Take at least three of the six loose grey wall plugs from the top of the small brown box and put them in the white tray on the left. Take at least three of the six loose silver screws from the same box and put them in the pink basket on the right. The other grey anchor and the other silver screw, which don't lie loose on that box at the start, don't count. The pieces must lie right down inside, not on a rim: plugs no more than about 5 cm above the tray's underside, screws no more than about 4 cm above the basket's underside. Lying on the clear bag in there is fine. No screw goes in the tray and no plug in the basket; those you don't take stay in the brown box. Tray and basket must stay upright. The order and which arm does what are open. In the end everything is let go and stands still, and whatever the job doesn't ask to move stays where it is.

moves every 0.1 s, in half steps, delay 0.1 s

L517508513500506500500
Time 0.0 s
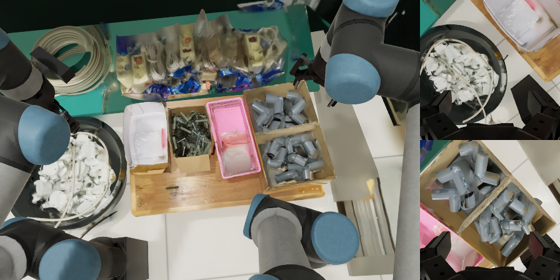C569 R562662342500600499582500442085 L408661325498600499580501441085

L563530543500524500500
L626564576500548500500
L690600590499568498500
L734628577499580498500
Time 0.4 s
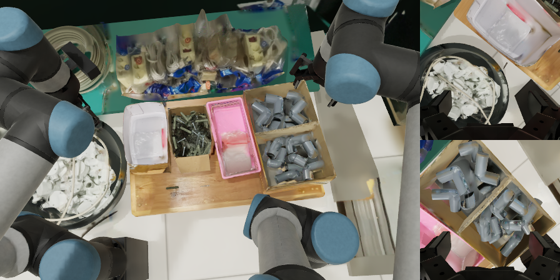C569 R562662342500600499582500442085 L423667335499600500568501426085

L751642544497582499500
L740640509498578501500
L695620483498564501500
L624582476498542501500
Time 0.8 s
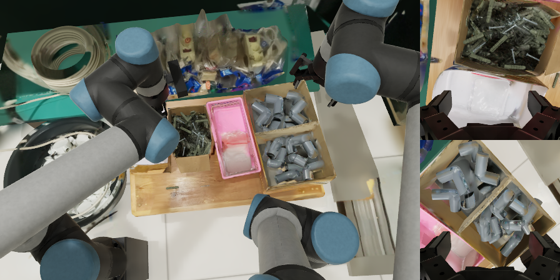C569 R562662342500600499582500442085 L467691343500600501524500403085

L553542483498520501500
L509516492
L495506496
L495506496
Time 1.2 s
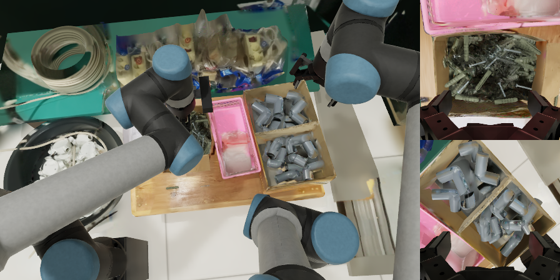C569 R562662342500600499582500442085 L479698341500600500511500401085

L496506498
L496504498
L498504497
hold
hold
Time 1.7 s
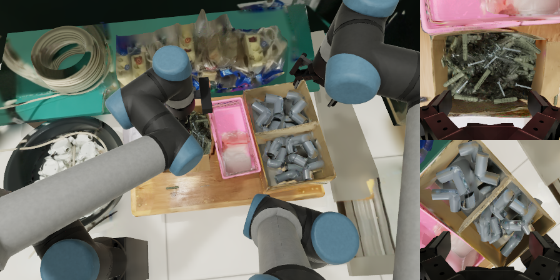C569 R562662342500600499582500442085 L478699340500600500511500401085

hold
hold
L499506503500514500460
L499514506500528500460
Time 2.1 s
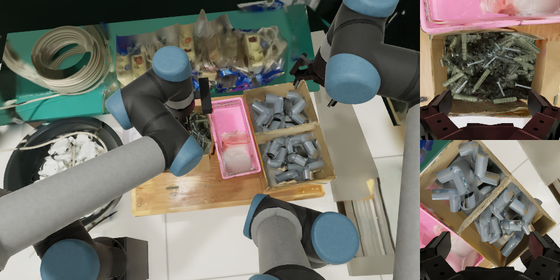C569 R562662342500600499582500442085 L478699340500600500510500401084

L498520508500538500460
L497522507500538500460
L497520507500538500462
L497522507500538500472
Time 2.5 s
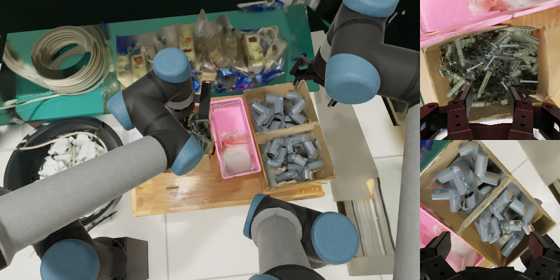C569 R562662342500600499582500442085 L478702341500600500488500401034

L497522507500538500487
L497524507500540500500
L497522507498540501500
L498522508498538501500
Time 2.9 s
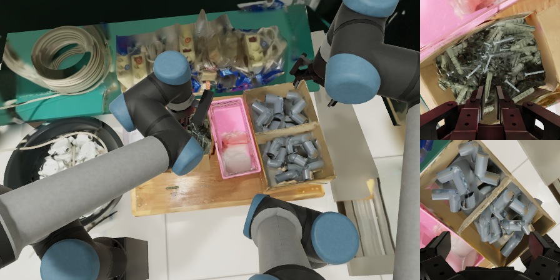C569 R562662342500600499582500442085 L478705342500600500464500407014

L499526506500524500500
L499530503500510500500
L498534501
L498532501
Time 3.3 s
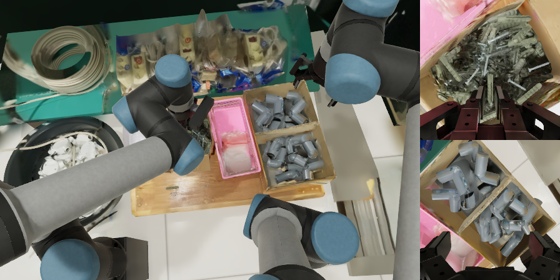C569 R562662342500600499582500442085 L478710343500600500451500413014

L498530501
L497528499
L498522501
L498512501
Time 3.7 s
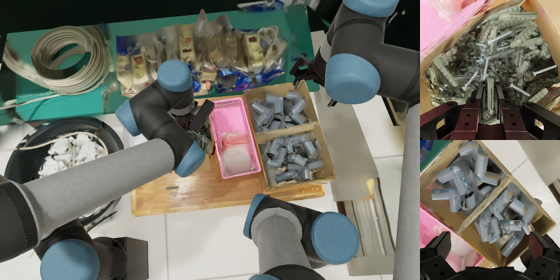C569 R562662342500600499582500442085 L478715343500600500451500413014

L498506501
hold
hold
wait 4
L500500500500498500487
